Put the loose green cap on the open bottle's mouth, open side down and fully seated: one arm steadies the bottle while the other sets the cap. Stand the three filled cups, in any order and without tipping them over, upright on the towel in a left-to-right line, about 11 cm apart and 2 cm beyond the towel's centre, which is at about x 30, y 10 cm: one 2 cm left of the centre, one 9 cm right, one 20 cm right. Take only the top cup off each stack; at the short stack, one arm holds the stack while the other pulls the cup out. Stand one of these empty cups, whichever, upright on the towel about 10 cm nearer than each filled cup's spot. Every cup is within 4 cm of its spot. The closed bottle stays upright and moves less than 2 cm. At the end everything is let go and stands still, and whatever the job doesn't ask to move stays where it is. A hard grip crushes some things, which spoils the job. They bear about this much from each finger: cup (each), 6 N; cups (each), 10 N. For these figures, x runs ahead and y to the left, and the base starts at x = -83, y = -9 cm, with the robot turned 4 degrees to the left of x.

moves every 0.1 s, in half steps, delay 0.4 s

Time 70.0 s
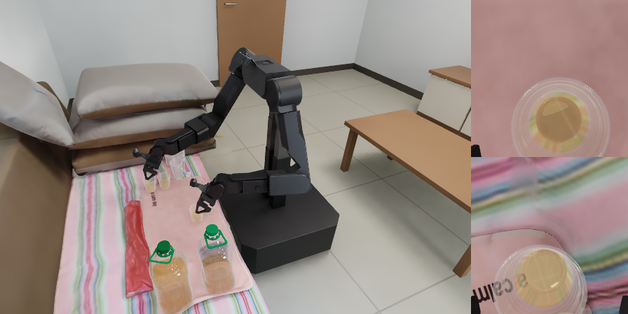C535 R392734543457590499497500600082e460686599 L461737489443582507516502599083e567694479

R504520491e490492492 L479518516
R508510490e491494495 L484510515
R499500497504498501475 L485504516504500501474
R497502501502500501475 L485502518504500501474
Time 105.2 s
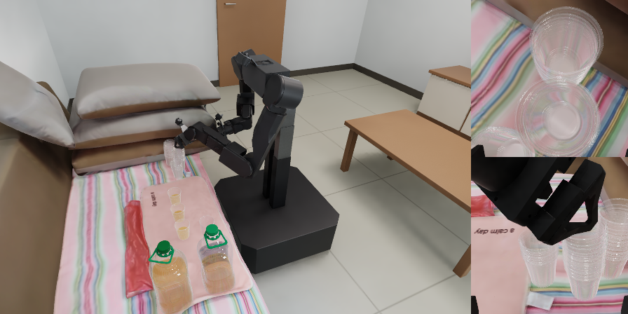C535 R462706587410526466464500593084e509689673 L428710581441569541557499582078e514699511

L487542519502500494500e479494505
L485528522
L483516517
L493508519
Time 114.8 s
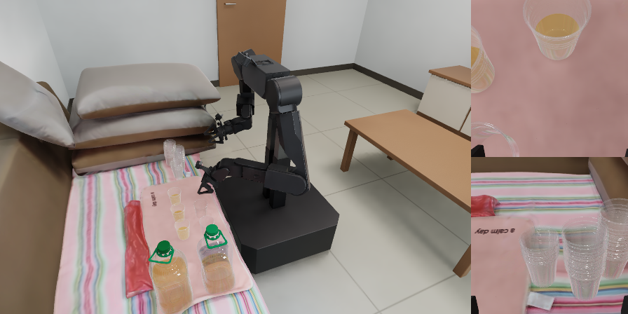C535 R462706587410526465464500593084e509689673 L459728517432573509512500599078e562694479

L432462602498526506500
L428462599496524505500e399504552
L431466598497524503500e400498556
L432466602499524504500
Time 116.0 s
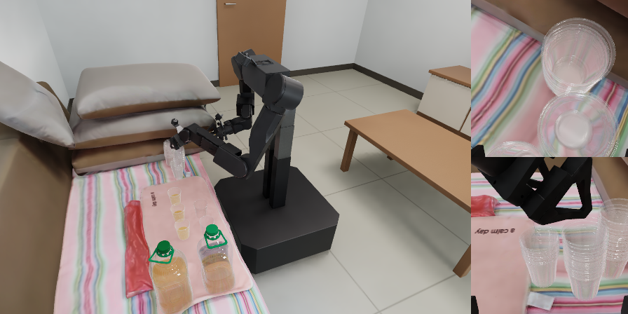C535 R462706587410526465464500593084e509689673 L423710581445570546564499577078e506694507

L493498495e487492489
L493498491
L492498488
L492498488
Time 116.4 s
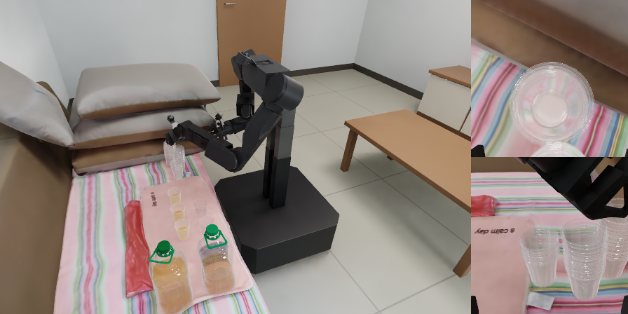C535 R462706587410526466464500593084e509689673 L418711591450571550570499572078e497689513

L493498491
L496500492
L500506494
L500506494
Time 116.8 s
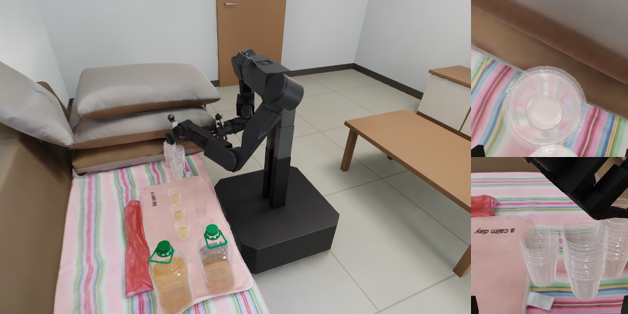C535 R462706587410526466464500593084e509689673 L418710592451571550570499571078e496689512

L500506494
L500504494
L499504497
hold
hold
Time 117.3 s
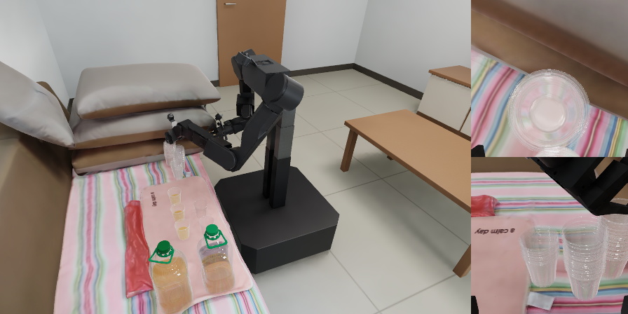C535 R462706587410526466464500593084e509689673 L417710591450571550570500571078e496688512

hold
L492512505505500510500
L485524511512500519500
L484548513507498511500
L487562512502498501500
L487556523e481490516
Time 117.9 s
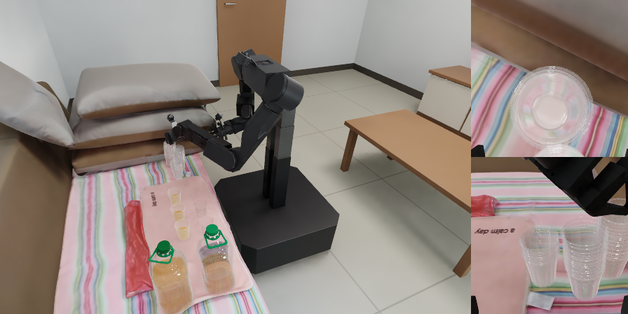C535 R462706587410526466464500593084e509689673 L417710591450571550570500571078e496688512

L488540532e473484522
L486518537
L482502536
L493500529
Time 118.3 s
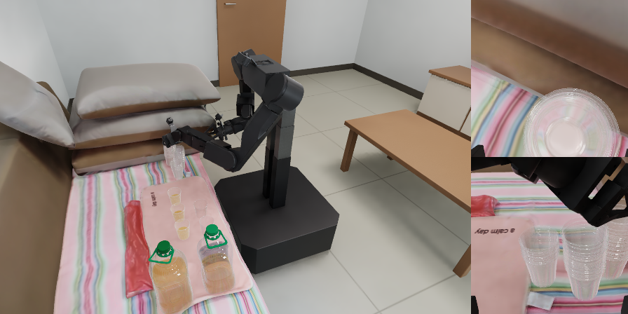C535 R462706587410526466464500593084e509689673 L411715592441561553569504572078e495688512

L500502522
L504498518503502499484
L503496520503502499484
L503494520503500499491
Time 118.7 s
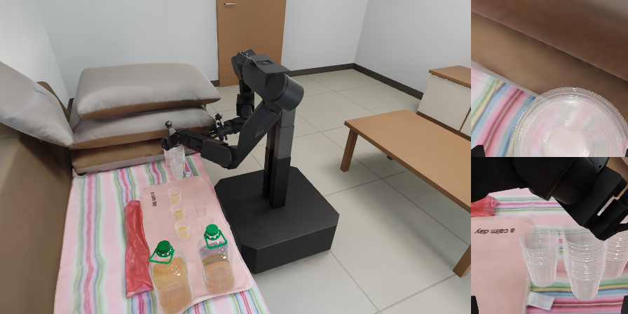C535 R462706587410526466464500593084e509689673 L409720594442562552569504572078e492686514

L503496520
L504496518
L502500511
L501504503
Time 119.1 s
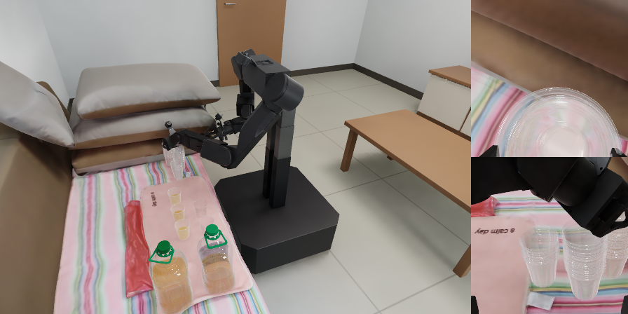C535 R462706587410526466464500593084e509689673 L409720594442562552569504572061e492685514

L502504501
hold
hold
hold
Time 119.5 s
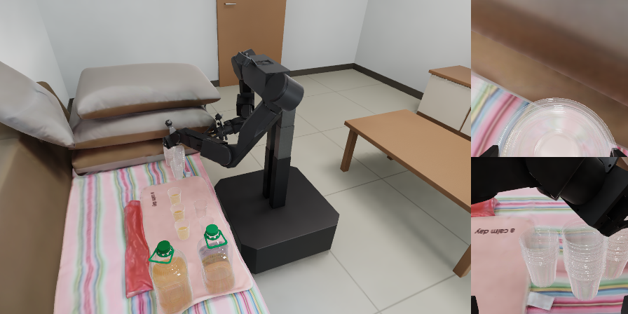C535 R462706587410526466464500593084e509689673 L409719597442562553570503572061e491685516

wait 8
L500502500500500500495
L499502502500500500495
hold
hold
hold
hold
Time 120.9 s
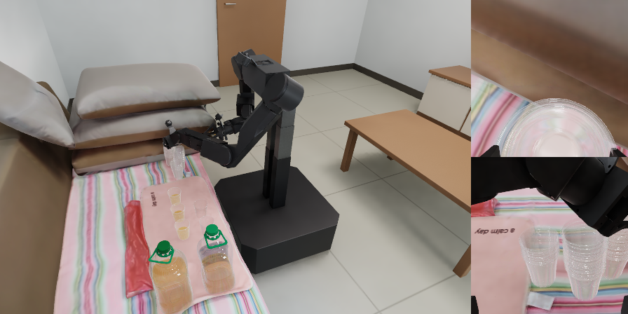C535 R462706587410526466464500593084e509689673 L409720597442562553570503572060e491685516

L501492498
L501480498
L500472500
L499468497
L498480495e491492484
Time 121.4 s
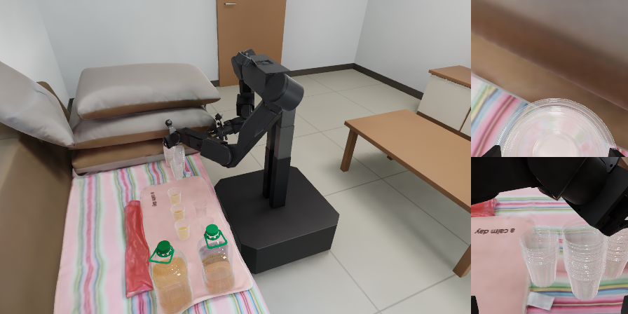C535 R462706587410526466464500593084e509689673 L409719597442562553570503572059e491685516

L496488494e491492484
L495496490496502505500
L494498487
L496498488
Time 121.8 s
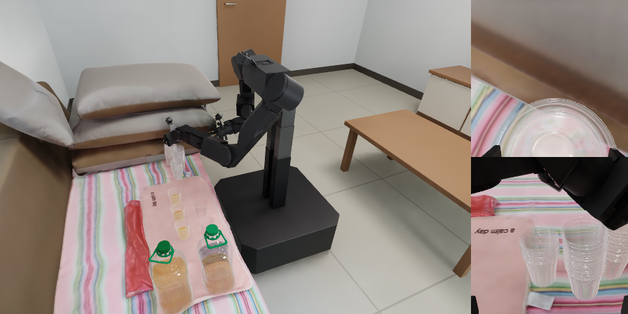C535 R462706587410526466464500593084e509689673 L410716598443563553569501572059e491685516

L496498488
L495498490
L496500492
L500504496
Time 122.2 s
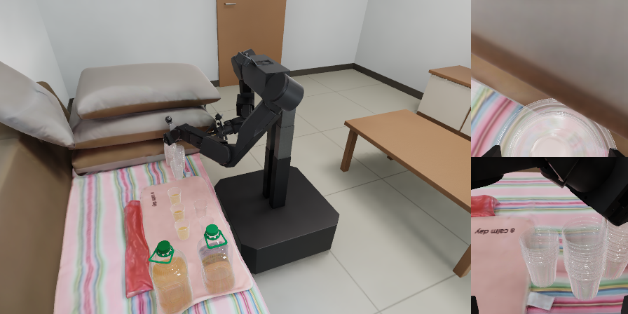C535 R462706587410526465464500593084e509689673 L410715598443563553569501572059e490684516

L500506496
L500506496
L501506498
L501506498
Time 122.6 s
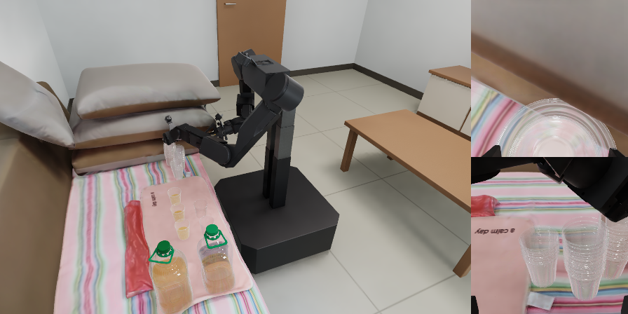C535 R462706587410526465464500593084e509689673 L409714597442562553569502572059e490684515

L501506498
L501506498
L501506498
L501506498
L501504498
L501484498
L501466498
L499434502
L497414503
L508410486507494505500e493490472
L520414469507488505500e506500462
L543442442503486503500
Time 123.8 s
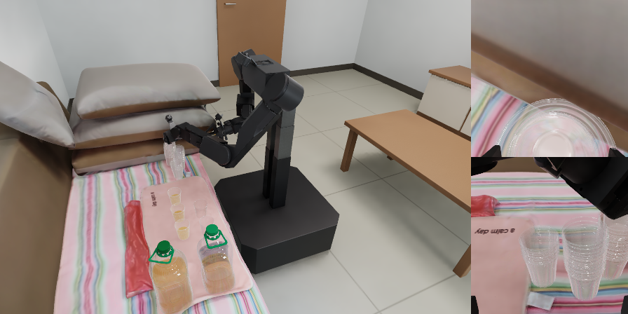C535 R462706587410526465464500593084e509689673 L410712597444564552570503572059e490684513

L556470425503482499500
L562504414501476496500
L561522416503472497500
L559532422504472495500
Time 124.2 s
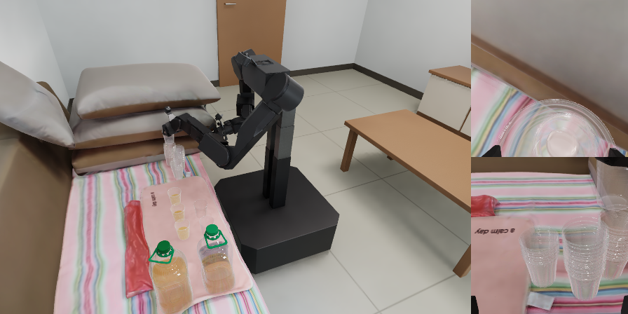C535 R462706587410526465464500593084e509689673 L412697591440563548564503577059e491683508

L559540422504474495500
L556544420501474496500
L555548416501474496500
L556550420502474494500
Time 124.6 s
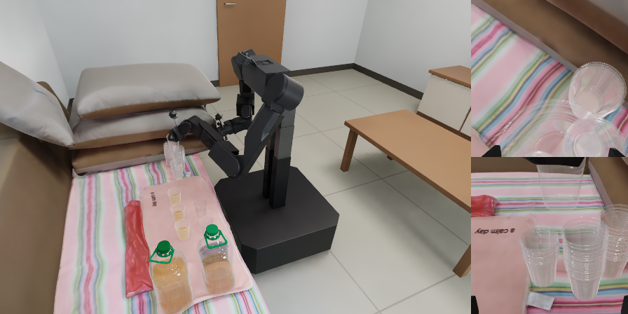C535 R462706587410526465464500593084e509689673 L421697575434565537551503586059e500688500

L554550418500472494500
L553554422502474494500
L550558423501474496500
L550570423500476494500e589516491
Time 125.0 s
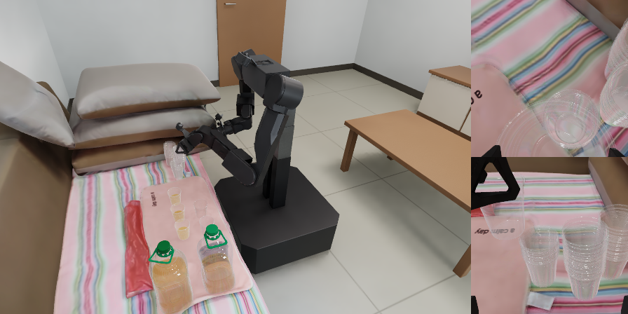C535 R462706587410526465464500593084e509689673 L433707557429567523532501595059e518695492

L548576428500480494500e584512493
L544582435500480494500
L540588438498480493500
L533580453499484491500
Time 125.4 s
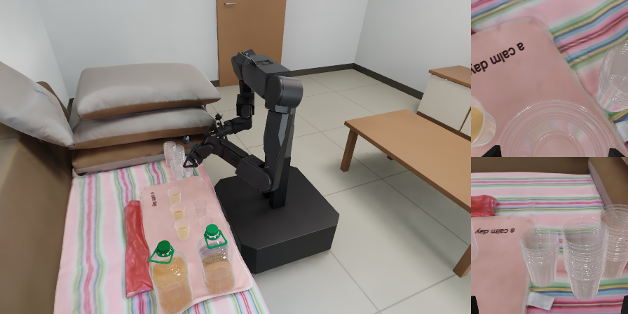C535 R462706587410526465464500593084e509689673 L442717541428568510514500599059e534698487

L527572467500490489500
L513558482500494494500
L509554488500496496500
L513550494502496494500
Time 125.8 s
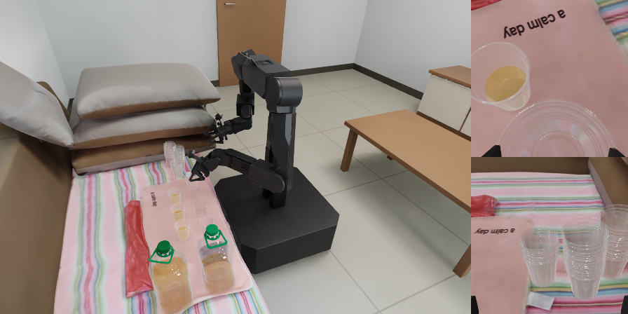C535 R462706587410526465464500593084e509689673 L448728530427568502503501600059e546699486

L511542498502496494500
L508528501502498494500
L505518504
L504512506503498497520
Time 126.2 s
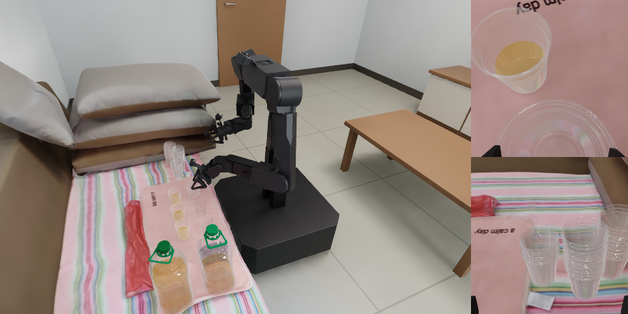C535 R462706587410526465464500593084e509689673 L450736526427569499500502600059e549699486

L502510505503498497520
L502512505503498497513
L503510503
L502508505
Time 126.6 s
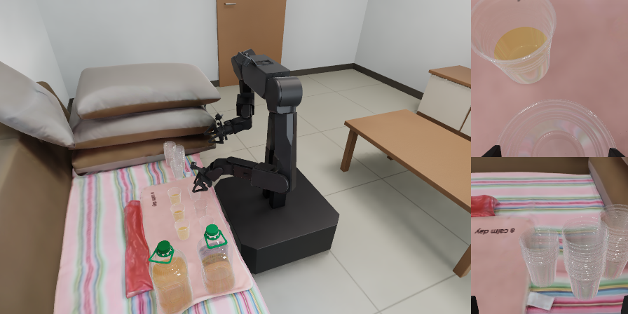C535 R462706587410526465464500593084e509689673 L451740526428570498499502600063e549699487

L502504507
L500502506
L509484505
L518468504
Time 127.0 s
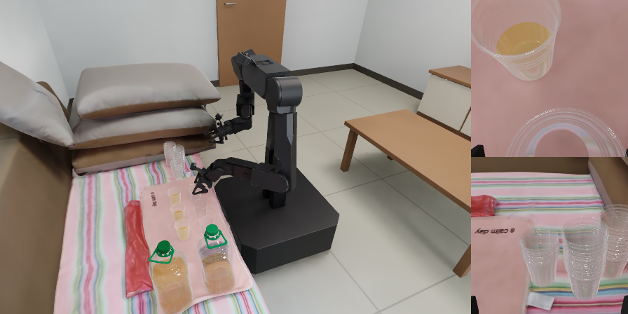C535 R462706587410526465464500593084e509689673 L451741525429570498499502600078e550699487

L527446502
L530434494498502506500
L551438472495498513500
L565446458495494519500
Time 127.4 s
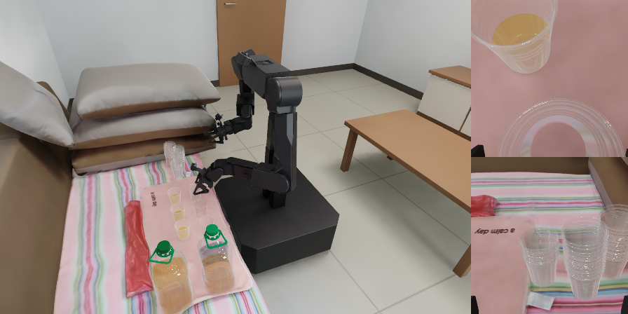C535 R462706587410526465464500593084e509689673 L453741526431572499498500600078e551699487

L587454449494490521500
L591448440491488529500e622464477
L593446439493488529500e625454479
L595452440494486528500
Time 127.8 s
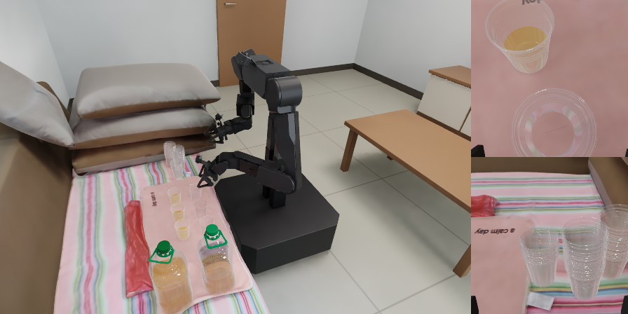C535 R462706587410526466464500593084e509689673 L459730526427568498496499600078e558698485

L588460443493488525500
L584470446494488521500
L565486458496492516500
L545494470496496509500
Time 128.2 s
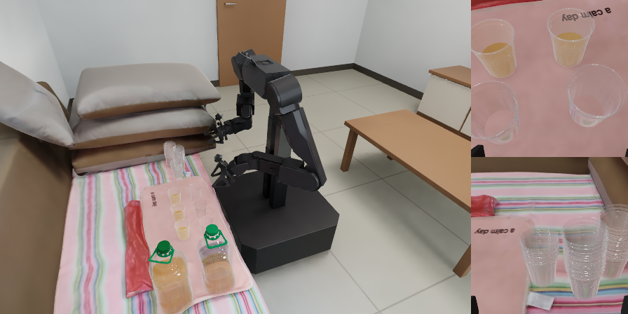C535 R462706587410526466464500593084e509689673 L477721516416552488486500599078e580691483

L520496480496500505500
L507498488
L501498492
L500498494
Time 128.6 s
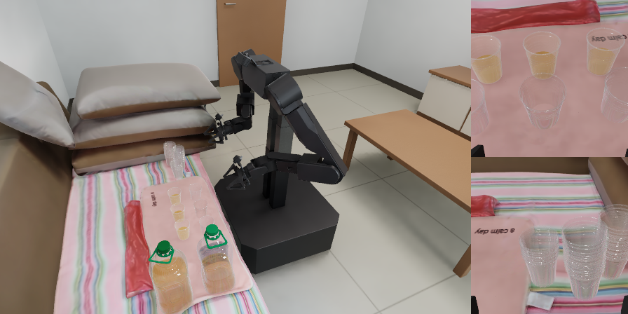C535 R462706587410526466464500593084e509689673 L491717507410539480478499597078e596682481

L500496494
L500496494
L500498494
hold
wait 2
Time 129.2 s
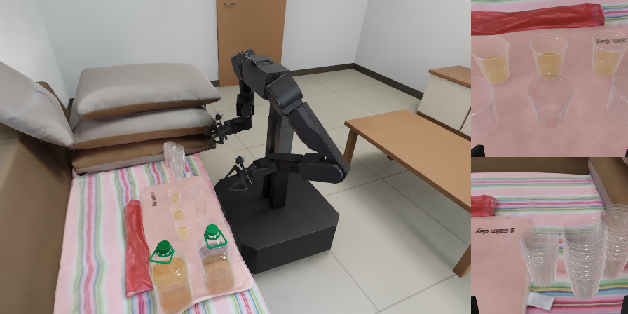C535 R462706587410526466464500593084e509689673 L493717506410538479477499597078e598680480

hold
hold
hold
hold
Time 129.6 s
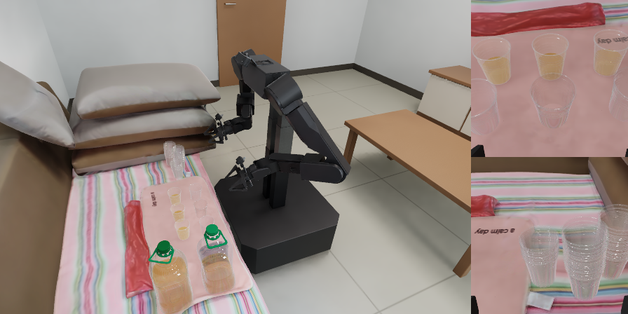C535 R462706587410526466464500593084e509689673 L493716505410538479478500597078e598679479

hold
hold
hold
hold
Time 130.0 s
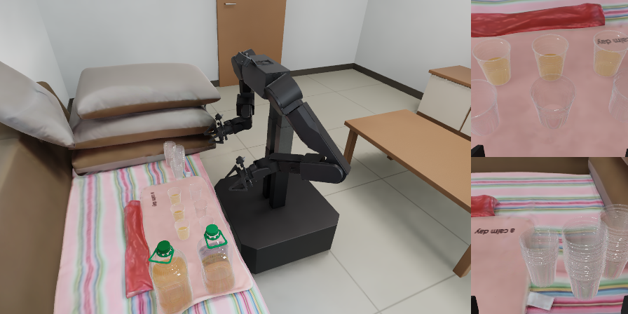C535 R462706587410526466464500593084e509689673 L493716505410538479478501598078e598679479

hold
hold
hold
hold
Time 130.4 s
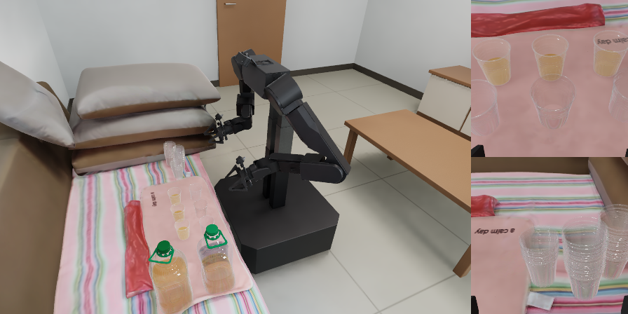C535 R462706587410526466464500593084e509689673 L493716505410538479478501598078e598679479

hold
hold
hold
hold
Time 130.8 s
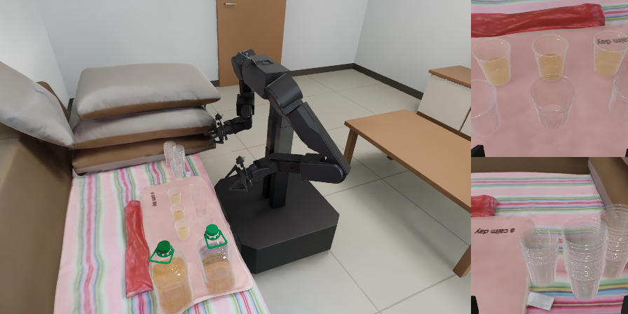C535 R462706587410526466464500593084e509689673 L493716505410538479478501598078e598679479

done
